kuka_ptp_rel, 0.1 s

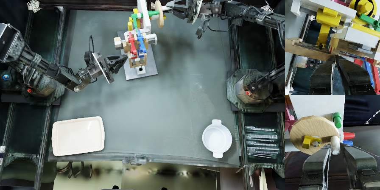R joints -56 -2 37 -69 -64 -42, 235 -79 276, -5 100 -1, -1 1 100, 16. L joints -14 2 60 -53 -74 -90, 70 82 184, 57 -82 0, 30 20 93, 0. Camera -303 -5 972, 27 2 -96, 4 -100 -1

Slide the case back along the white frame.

R: PTP_REL {A1 0.09, A2 -0.04, A3 0.05, A4 0.07, A5 0.07, A6 -0.04}
R: GRIP(0.0)
L: PTP_REL {A1 0.36, A2 0.39, A3 -0.47, A4 0.33, A5 0.18, A6 -0.04}
